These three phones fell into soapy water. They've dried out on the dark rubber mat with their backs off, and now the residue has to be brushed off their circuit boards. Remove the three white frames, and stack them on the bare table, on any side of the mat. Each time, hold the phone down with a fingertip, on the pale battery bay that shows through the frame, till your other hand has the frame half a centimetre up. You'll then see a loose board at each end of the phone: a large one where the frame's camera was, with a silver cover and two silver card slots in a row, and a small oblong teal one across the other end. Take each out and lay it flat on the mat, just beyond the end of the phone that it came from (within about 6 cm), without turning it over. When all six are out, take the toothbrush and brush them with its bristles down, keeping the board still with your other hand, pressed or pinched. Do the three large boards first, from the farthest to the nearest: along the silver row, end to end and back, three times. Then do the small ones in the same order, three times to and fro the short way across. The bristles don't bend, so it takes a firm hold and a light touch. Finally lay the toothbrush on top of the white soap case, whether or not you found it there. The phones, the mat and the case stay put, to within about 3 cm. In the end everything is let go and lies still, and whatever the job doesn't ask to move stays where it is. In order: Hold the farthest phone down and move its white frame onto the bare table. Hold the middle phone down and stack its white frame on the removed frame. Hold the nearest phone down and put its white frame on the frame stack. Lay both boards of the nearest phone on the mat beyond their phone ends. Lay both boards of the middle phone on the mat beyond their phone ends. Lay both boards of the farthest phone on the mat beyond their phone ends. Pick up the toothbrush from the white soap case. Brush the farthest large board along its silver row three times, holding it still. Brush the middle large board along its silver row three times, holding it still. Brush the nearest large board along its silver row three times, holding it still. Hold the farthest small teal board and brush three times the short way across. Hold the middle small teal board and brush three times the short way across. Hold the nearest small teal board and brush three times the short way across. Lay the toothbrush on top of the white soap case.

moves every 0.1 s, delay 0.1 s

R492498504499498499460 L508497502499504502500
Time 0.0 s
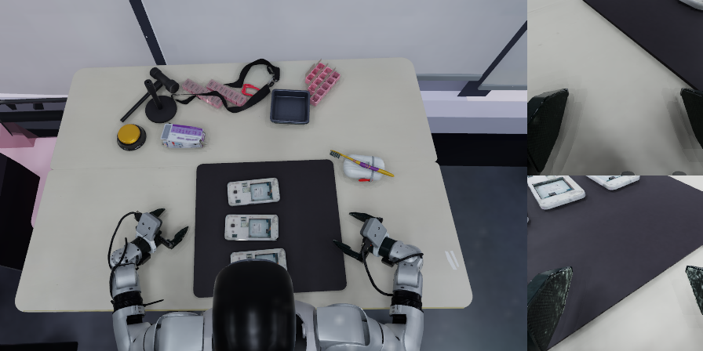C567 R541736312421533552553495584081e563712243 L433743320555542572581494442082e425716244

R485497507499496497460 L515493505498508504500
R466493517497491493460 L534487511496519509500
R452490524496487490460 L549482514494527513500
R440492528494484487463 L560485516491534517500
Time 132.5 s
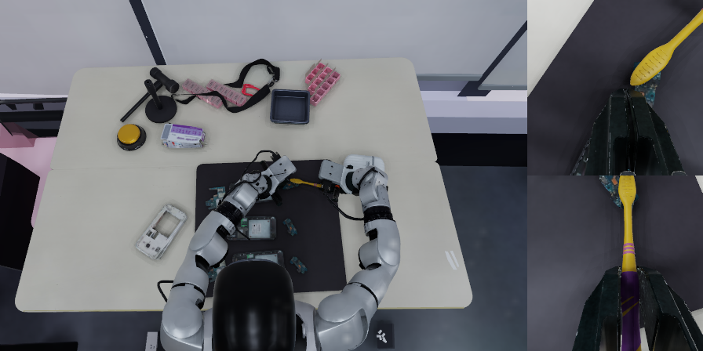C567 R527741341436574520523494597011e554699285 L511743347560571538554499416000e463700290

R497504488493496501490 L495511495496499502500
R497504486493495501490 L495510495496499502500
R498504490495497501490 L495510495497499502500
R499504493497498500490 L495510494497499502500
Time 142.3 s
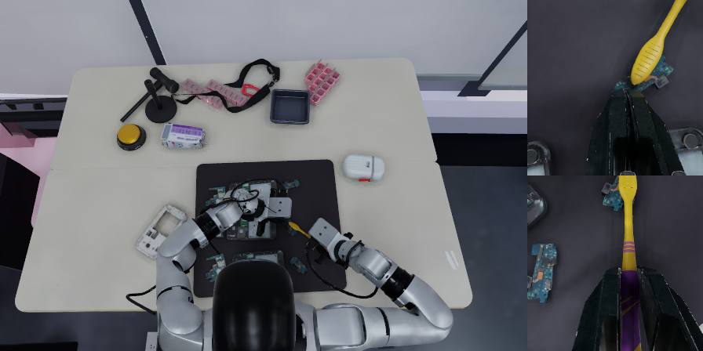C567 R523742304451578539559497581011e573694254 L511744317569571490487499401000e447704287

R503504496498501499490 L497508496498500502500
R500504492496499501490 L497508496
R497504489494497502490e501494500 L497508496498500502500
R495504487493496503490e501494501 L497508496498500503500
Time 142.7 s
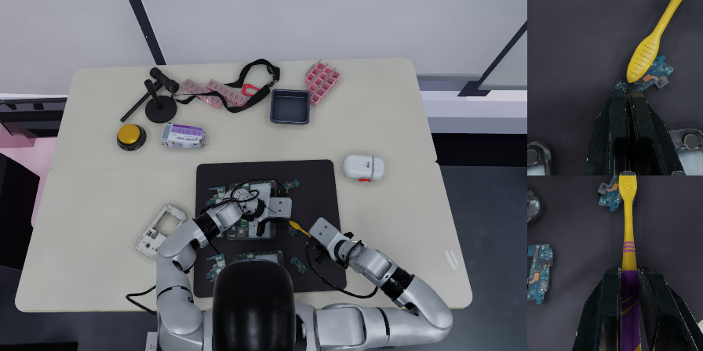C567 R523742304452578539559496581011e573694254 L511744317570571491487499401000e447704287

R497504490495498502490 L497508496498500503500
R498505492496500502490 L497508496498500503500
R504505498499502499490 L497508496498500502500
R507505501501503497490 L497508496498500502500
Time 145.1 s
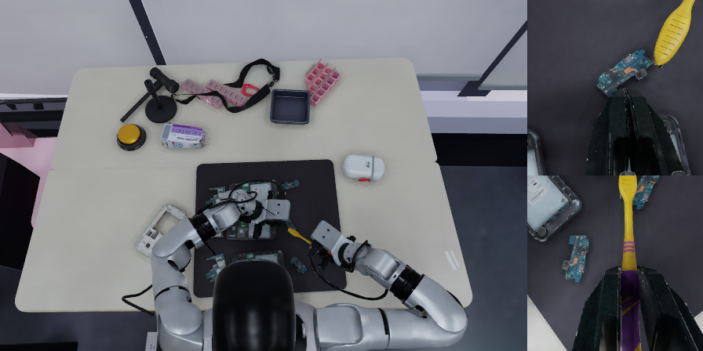C567 R522735296445578530555507583011e574683250 L509740313566574487484496401000e444702287

R511488458507484501490 L510493442500524499500
R520500467509483492490 L508497446499522500500
R519515474503487489490 L504499466500514500500
R514517483500493491490 L503499480500509500500
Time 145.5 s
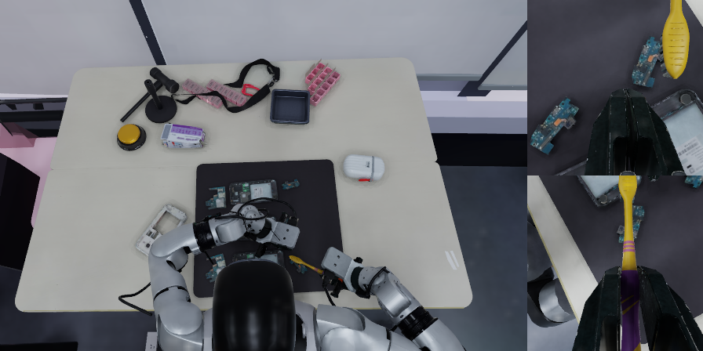C567 R525733281438575522541507591011e572682233 L513738295561573470460497408000e443702287

R506513492499497495490 L502499492500504499500
R504509492498500498490e501491503 L501498496
R503506494e501491502 L502497498
R503504495 L502497498
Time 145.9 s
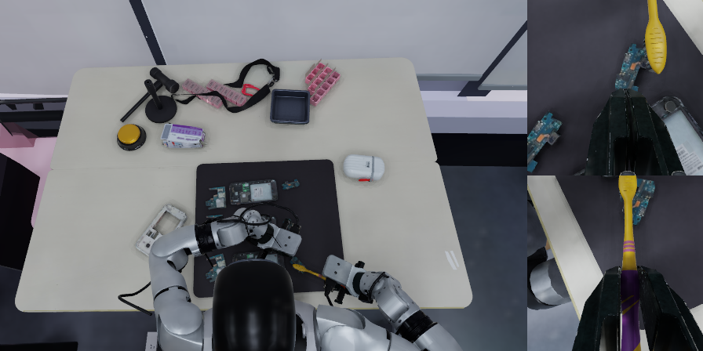C567 R527736279441578520536504593011e572680231 L513738292560573468456496410000e443702287

R502502498 L501498498
R502502496 L501498498
R502502495 L502498498
R501502495 L501498499
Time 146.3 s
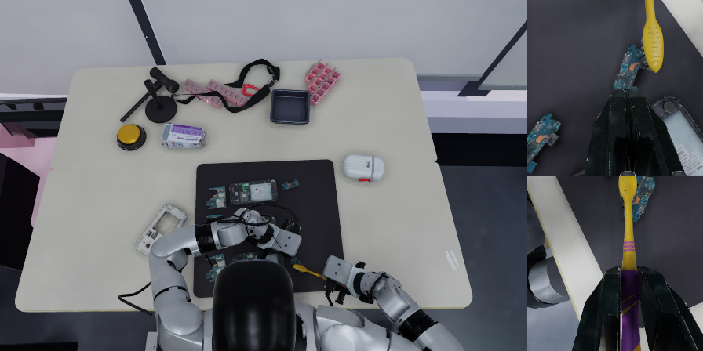C567 R527737279441578520536503593011e572679232 L513738292560573468456496410000e443702287

R502502496 L501498499
R502502496 L501498499
R501502496 L501498499
R502502496 L501498499
R502503495 L501498499
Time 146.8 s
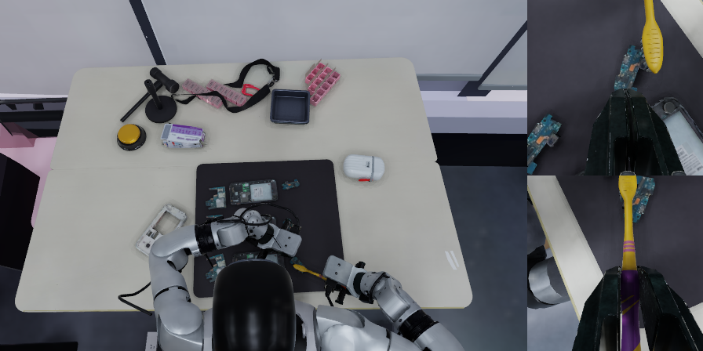C567 R527737279441578520536503593011e572679232 L513738292560573467456496410000e443702287

R502503495 L501498499
R502503496 L501498499
R502503495 L501498499
R502503495 L501498499
R502503495 L501498499
R502502495
R502503495
R502502496
R502503496 L502502499
R503504495 L503506498
R505508497499503497490 L504513496
R507512498501505495490 L503518495
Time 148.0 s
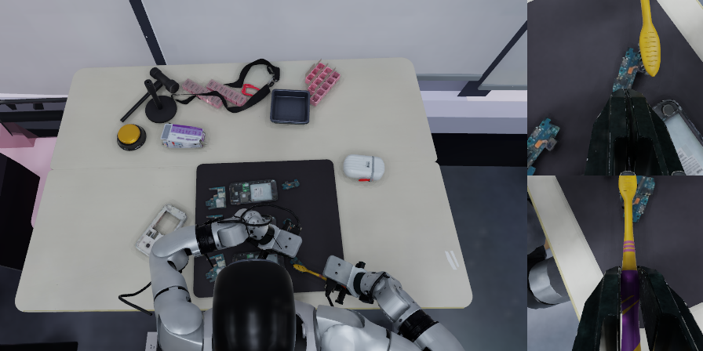C567 R527737279441578520536503593011e572679232 L514738291560573467455497411000e443703287

R508515497501505494490 L502518497
R507516496501504495490e501496504 L500516498
R505515495499503497490e502495506 L499513500
R503513495 L499511499
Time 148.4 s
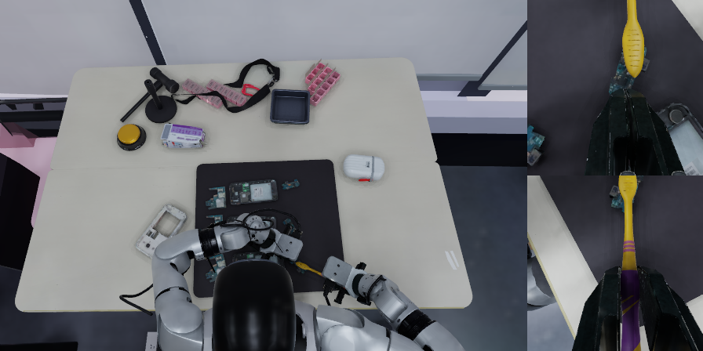C567 R529740280446580526540498592011e572680233 L514743290560573467455497411000e444705286

R502510494498502500490 L497510500
R502508492497502499490 L497510500
R506507496499503497490 L497509499500498503500
R508506499501504496490 L497509499499498503500
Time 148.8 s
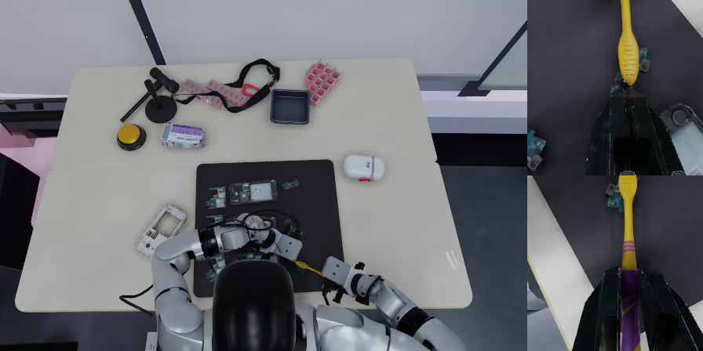C567 R528742281445579527541496591011e573679234 L514743290561571466453498412000e444705285

R508506498500504496490 L497509499499498503500
R507505496499503497490e500494502 L497509499499498503500
R503505491496501499490e501492504 L496509499499498503500
R500505486493499501490 L496509499499498503500
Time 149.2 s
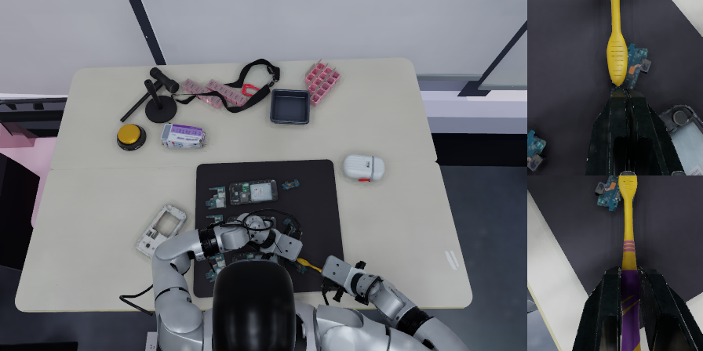C567 R529742283448579531542492591011e573679235 L515744290561572466453498412000e444706285

R499505483491498502490 L497509499499498503500
R497505480490497502490 L497509499499499503500
R499505485493499501490 L496509499499498503500
R501504489495500500490 L496509499499498503500
